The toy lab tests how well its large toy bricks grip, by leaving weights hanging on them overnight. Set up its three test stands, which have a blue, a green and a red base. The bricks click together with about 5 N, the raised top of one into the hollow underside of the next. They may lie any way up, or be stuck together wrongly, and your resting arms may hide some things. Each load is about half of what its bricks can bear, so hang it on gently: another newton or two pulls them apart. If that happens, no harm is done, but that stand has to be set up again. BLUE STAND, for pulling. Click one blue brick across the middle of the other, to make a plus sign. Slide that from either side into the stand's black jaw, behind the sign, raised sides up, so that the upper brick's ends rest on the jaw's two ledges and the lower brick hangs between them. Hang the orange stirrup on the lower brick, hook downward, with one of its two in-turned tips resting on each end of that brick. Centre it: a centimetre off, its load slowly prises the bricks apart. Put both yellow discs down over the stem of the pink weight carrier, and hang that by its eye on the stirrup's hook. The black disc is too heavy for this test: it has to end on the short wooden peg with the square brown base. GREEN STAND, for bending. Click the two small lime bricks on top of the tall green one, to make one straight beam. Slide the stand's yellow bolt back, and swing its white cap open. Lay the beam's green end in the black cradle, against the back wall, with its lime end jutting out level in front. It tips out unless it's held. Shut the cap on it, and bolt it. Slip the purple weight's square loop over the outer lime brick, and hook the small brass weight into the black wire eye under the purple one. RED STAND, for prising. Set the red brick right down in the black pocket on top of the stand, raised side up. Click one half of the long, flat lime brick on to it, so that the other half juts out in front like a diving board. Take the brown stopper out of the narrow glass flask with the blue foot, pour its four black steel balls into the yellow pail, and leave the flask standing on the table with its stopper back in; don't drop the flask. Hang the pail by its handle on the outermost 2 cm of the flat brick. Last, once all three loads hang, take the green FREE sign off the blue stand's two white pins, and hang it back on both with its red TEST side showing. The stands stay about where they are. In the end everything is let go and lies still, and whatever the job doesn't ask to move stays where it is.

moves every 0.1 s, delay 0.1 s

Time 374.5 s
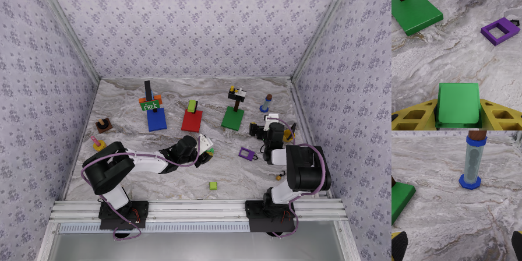C560 R582722391511538592599496490093 L513723357571561537547498412031

L487492496500512505490
L481490497499515506490
L480487496499518505490
L477486491499522504490
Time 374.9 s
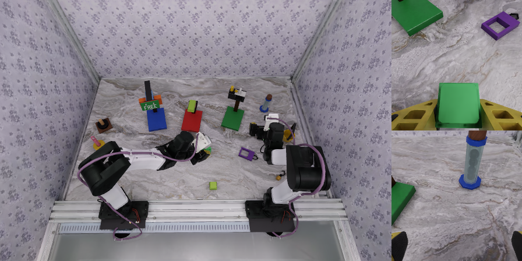C560 R582722391511538592599496490093 L509721360571564531540501408031

L475487485498525504490
L471484480497528502490
L469479477497530499490
L475481475497526497490
